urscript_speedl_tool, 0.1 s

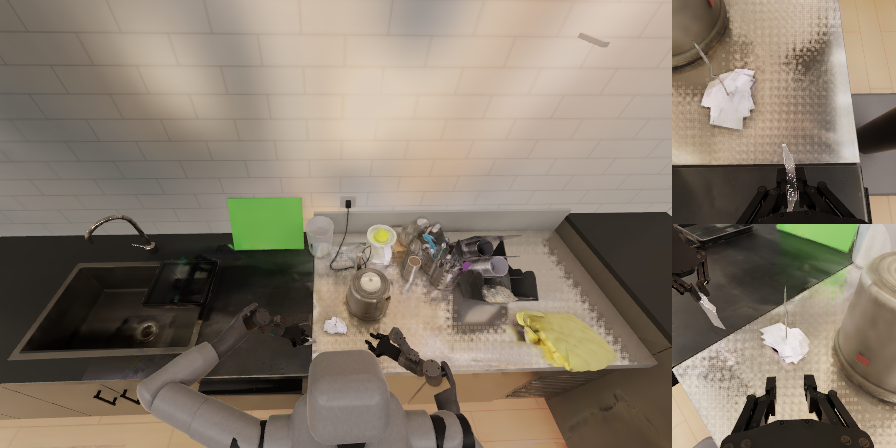R 152 1109 438, -74 34 58, 62 0 78, 27. L -100 1141 451, 66 75 4, 8 -2 -100, 9. Camera 1247, 1 72 69, 100 -2 0

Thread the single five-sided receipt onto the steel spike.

speedl(in_tool([0.000, 0.000, 0.000, 0.00, 0.00, 0.00]), a=5) # right
rq_move(159) # right
speedl(in_tool([0.208, -0.098, -0.020, -0.03, -0.03, 0.05]), a=5) # left
rq_move(255) # left
